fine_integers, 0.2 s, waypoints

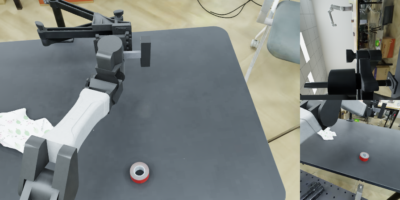R 725 -120 209, 100 7 -2, -2 3 -100, 71. Camera 55 -266 804, 57 0 -82, -1 -100 0
72537,-12039,20896,-12352,11848,-11289,7115

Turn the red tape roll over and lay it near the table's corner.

72575,-12203,21578,-12378,11618,-11691,7362
